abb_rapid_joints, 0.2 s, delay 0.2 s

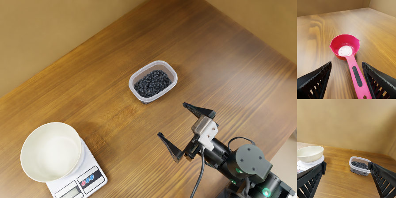R joints 7 1 1 -1 0 -6, 245 -222 205, 99 11 -1, 11 -99 11, 91. L joints -31 102 37 -40 -59 -106, 238 273 48, 32 80 -51, 92 -39 -2, 71. Camera 145 -44 745, 32 -29 -90, -68 -74 0
T_ROB_R: MoveAbsJ [6.5,1.5,1.1,-0.6,0.2,-5.6], vmax, fine, tool0;
T_ROB_R: g_MoveTo 91.3;
T_ROB_L: MoveAbsJ [-30.6,102.0,36.6,-39.8,-58.7,-106.2], vmax, fine, tool0;
T_ROB_L: g_MoveTo 70.6;

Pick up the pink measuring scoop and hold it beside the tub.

T_ROB_L: MoveAbsJ [-31.4,100.8,34.8,-39.7,-59.0,-107.2], vmax, fine, tool0;
T_ROB_L: g_MoveTo 49.6;
